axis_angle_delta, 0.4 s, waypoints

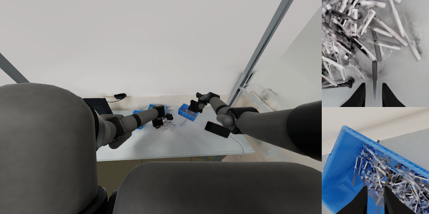R 647 -164 60, 47 32 -82, -13 -90 -43, 16. L 517 88 12, 0 1 -100, -98 -21 -1, 16. Base. Camera 65 59 678, 70 0 -71, 0 -100 0

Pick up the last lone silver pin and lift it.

right position: 0.0 0.0 0.0; rotation: 0.33 0.77 -0.54 0.2; gripper: 1.7
left position: 0.0 0.0 -0.1; rotation: -0.45 -0.70 0.56 0.5; gripper: 0.6
base: 0.0 0.0 0.0
